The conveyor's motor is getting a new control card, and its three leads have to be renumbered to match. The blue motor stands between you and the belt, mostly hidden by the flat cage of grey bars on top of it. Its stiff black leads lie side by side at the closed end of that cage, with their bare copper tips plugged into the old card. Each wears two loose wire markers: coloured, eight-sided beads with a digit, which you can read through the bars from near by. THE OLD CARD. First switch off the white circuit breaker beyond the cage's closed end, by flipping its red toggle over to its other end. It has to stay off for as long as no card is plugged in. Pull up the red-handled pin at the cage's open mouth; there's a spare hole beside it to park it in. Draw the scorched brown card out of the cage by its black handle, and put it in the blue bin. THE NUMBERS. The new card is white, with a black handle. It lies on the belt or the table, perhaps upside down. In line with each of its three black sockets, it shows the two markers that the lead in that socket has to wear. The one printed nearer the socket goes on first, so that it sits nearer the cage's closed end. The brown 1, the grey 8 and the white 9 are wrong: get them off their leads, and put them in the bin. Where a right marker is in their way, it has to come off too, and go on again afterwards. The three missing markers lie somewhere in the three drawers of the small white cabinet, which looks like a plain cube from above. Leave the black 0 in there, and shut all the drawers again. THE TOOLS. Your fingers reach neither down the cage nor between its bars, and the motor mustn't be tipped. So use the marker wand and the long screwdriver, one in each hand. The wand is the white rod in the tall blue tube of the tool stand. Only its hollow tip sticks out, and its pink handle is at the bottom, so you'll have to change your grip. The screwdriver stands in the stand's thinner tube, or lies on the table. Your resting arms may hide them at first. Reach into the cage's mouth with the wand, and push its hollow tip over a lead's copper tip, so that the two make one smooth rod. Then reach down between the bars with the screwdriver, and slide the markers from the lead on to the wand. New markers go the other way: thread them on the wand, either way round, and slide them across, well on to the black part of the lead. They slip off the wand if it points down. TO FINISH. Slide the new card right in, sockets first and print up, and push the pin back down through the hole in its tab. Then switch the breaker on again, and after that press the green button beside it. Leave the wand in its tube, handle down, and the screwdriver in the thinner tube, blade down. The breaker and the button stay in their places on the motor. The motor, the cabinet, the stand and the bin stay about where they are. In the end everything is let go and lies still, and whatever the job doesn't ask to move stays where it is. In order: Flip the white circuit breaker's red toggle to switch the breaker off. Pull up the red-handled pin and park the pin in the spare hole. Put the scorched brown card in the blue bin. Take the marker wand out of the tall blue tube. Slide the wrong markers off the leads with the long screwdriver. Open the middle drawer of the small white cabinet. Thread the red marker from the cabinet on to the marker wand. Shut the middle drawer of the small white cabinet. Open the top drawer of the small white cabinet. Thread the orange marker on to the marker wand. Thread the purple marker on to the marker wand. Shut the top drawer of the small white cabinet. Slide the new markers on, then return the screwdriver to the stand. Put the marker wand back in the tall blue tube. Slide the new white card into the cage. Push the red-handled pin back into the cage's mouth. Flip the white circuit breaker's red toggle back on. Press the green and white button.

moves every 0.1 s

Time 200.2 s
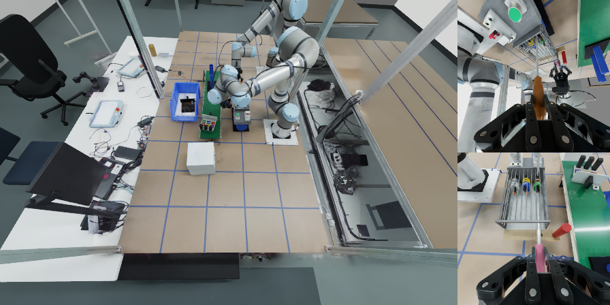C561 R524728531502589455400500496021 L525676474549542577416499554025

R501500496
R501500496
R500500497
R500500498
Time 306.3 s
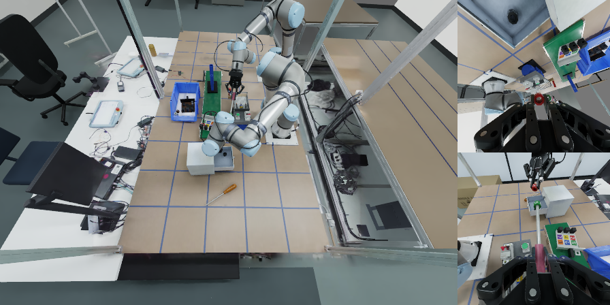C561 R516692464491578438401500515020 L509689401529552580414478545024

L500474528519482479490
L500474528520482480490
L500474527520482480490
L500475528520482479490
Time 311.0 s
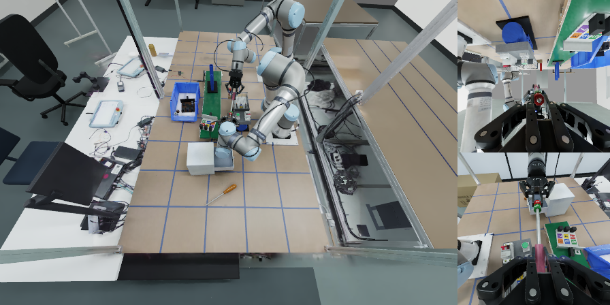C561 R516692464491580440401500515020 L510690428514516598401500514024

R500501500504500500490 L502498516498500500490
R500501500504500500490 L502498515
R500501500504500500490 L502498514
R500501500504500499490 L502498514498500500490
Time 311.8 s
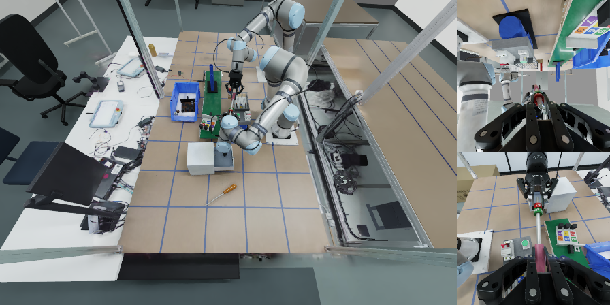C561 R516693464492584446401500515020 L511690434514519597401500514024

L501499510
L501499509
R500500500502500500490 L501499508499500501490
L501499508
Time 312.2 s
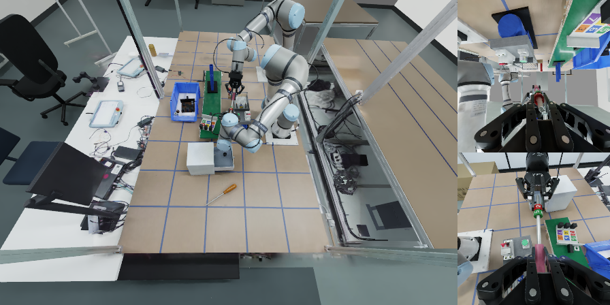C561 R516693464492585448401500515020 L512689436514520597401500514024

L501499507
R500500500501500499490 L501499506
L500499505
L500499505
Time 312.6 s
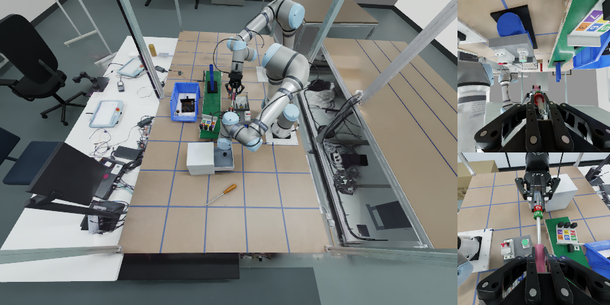C561 R516693464492585448401500515020 L512689438514520597401500514024

R500500500501500500490 L500499505499500500490
L500499505
L501499505
R500500500502500500490 L501499505
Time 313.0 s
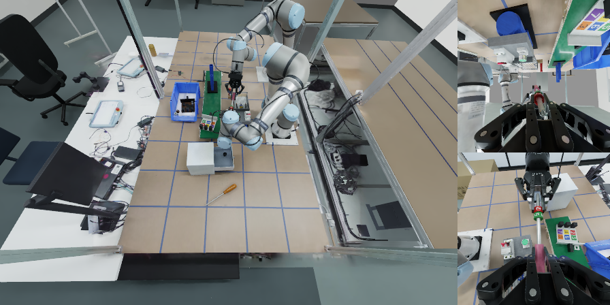C561 R516693464492586449401500515020 L512689439514521597401500514024

L501499505
L500499505
L500500505
L500500504
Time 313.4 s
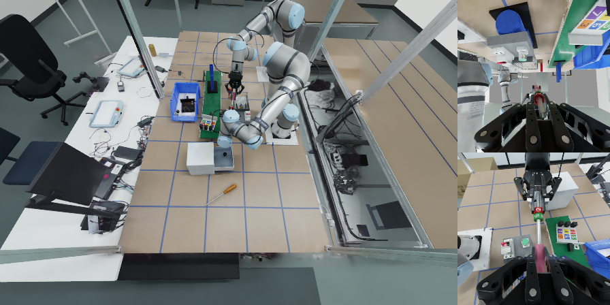C561 R516693464493586450401500515020 L512689440514521597401500514024

L500500504499500500490
L500500503
L500499502
hold
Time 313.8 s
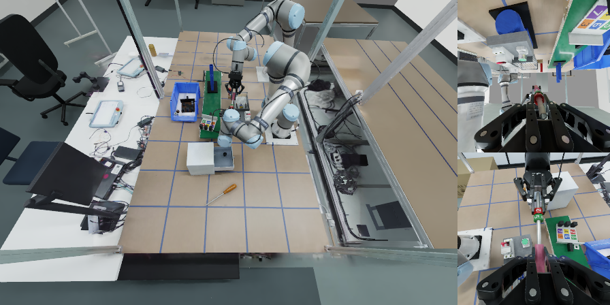C561 R516693464493587450401500515020 L512689440514522597401500514024

hold
hold
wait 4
L500501500500500500514
L500501500500500500511
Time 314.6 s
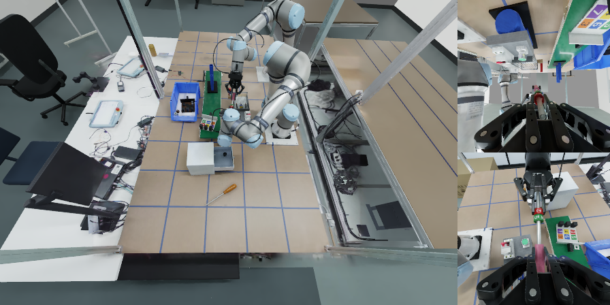C561 R516693464493586450401500515020 L512689441514522597401500514024

L500501500500500500511
L500500500500500500511
L500500500500500500509
hold
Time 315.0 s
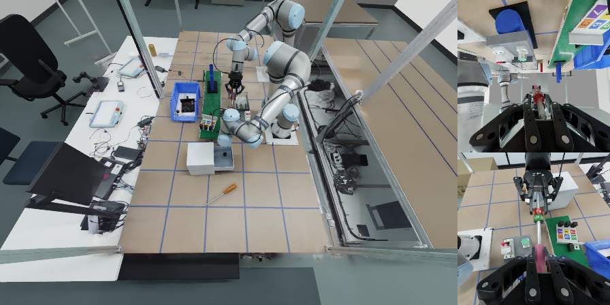C561 R516693464493586450401500515020 L512689441514522597401500514034

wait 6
L500488498
L500477496
L499473493
L499473491
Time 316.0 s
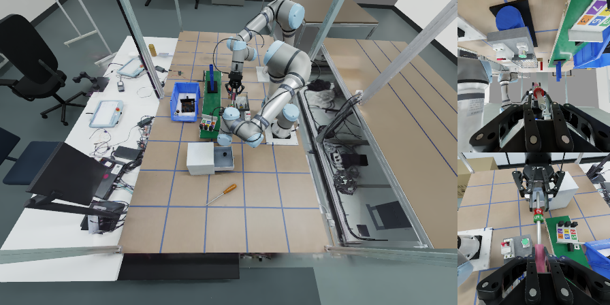C561 R516693464493586450401500515020 L512685440514522597401500514034

L498473482
L496473473
L495471462499501501500
L494469453
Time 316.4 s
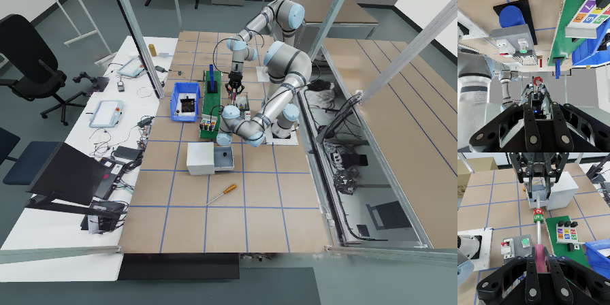C561 R516693464493586450401500515020 L511678434514522597401500514034

L496475456496503505500
L498481461493505508500
L502489468488508513500
L504495474485510516500
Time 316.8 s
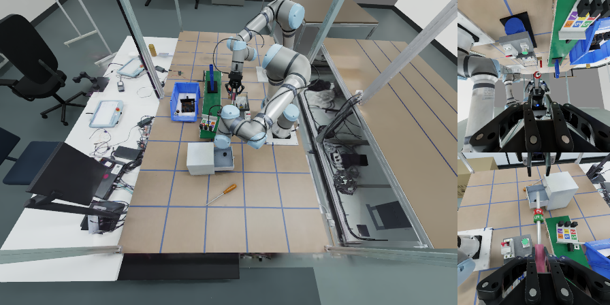C561 R516693464493586450401500515020 L511673425516528595402495518034

L505499477482512519500
L506499479480513521500
L506500479480514522500
L506500480479514522500
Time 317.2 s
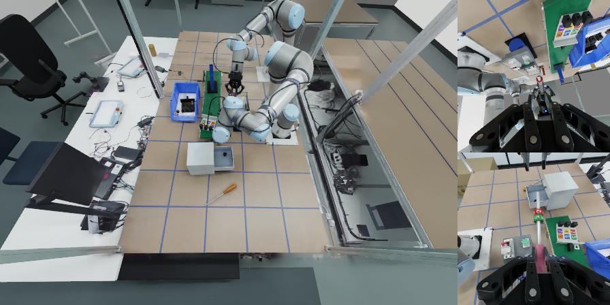C561 R516693464493586450401500515020 L512673420519543588405484528034

L506501480479514523500
L506501480479514523500
L506501480479514523500
L506501480479514522500
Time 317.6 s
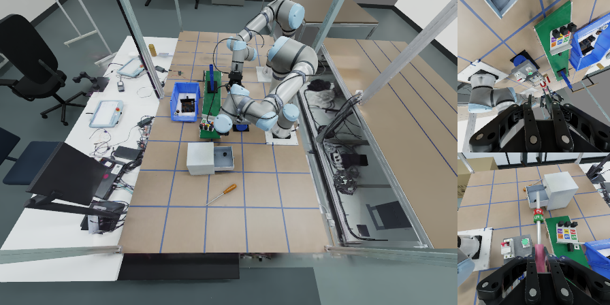C561 R516693464493586450401500515020 L513674415518563576415472544034

L506501480479514522500
L506501480479514522500
L506501480479514522500
L506501479479514523500
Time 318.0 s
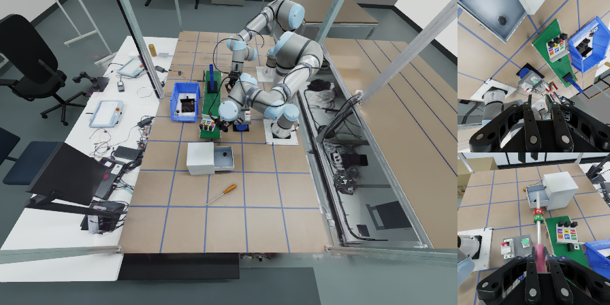C561 R516693464493586450401500515020 L515674411513578562427466559034

L506500479479514523500
L506500479479514523500
L505500479479514522500
L505500479479514522500
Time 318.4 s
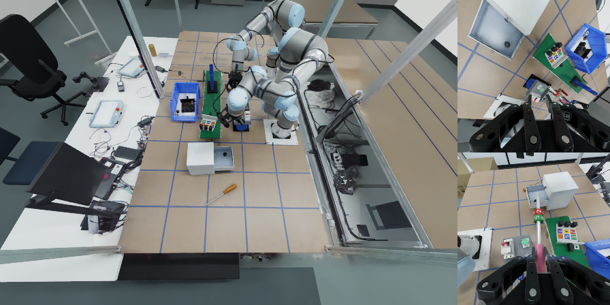C561 R516693464493586450401500515020 L516674406504589546441464572034

L505500479479514522500
L505500480479513522500
L505500480479513522500
L505500480479513522500
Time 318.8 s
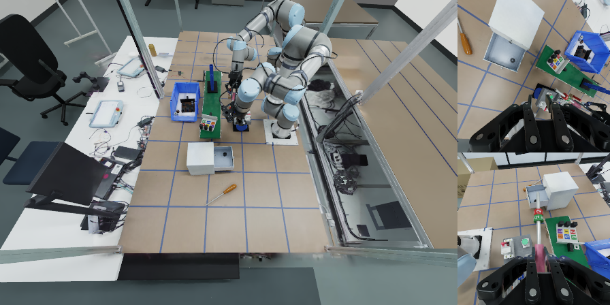C561 R516693464493586450401500515020 L517674401491595531456468584034

L504500484484510517500
L504500485485510516500
L504499486486509515500
L503499487487509514500
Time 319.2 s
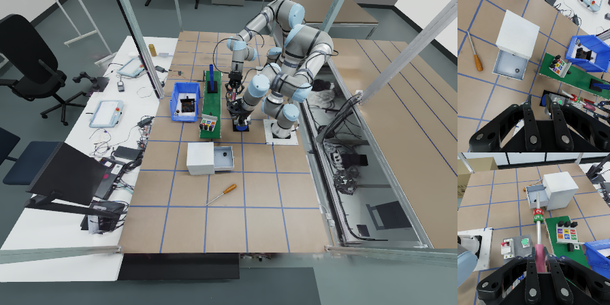C561 R516693464493586450401500515020 L518674397479596520468474591034

L503499488487509514500
L503499488487508513500
L503500489488508512500
L503500490489507511500
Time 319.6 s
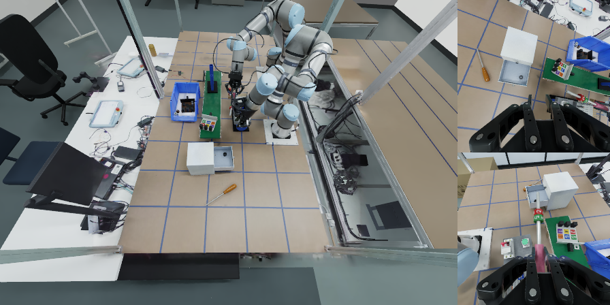C561 R516693464493586450401500515020 L519674395471595512476480595034

L502500491490506510500
L502500491491506510500
L502499492492505509500
L502499492492505508500
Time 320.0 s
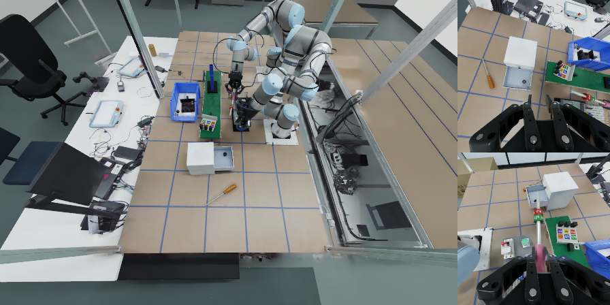C561 R516693464493586450401500515020 L519674393463593506483487598034

L502499493493504507500
L502500494494504507500
L501500495495503506500
L501500495495503505500
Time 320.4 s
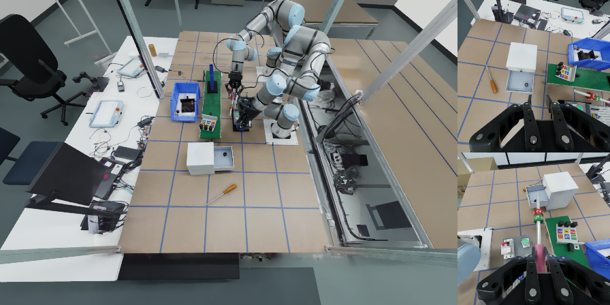C561 R516693464493586450401500515020 L520674391457590503487491599034

L501500495495503505500
L501500495495503505500
L501499495495503505500
L501499496495503505500
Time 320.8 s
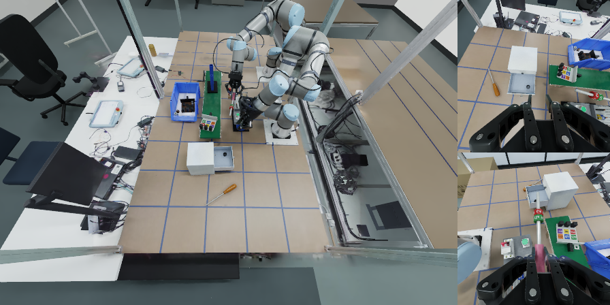C561 R516693464493586450401500515020 L520674390454589500489494599034

L501499496495503505500
L501500496496503505500
L501500495496503505500
L501500495496503505500
